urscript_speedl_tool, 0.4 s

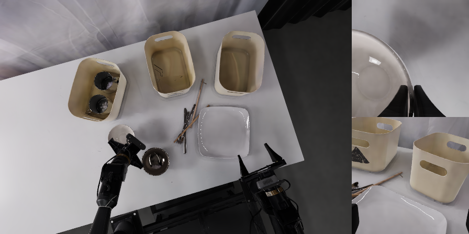R 288 741 -80, -38 24 89, 90 -12 41, 100. L -189 839 -66, 0 96 29, 74 19 -65, 5. Camera 918, 0 100 7, 100 0 0

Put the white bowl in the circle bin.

speedl(in_tool([0.000, 0.000, 0.000, 0.00, 0.00, 0.00]), a=5) # right
rq_move(0) # right
speedl(in_tool([0.058, -0.076, -0.196, 0.10, -0.02, -0.16]), a=5) # left
rq_move(255) # left
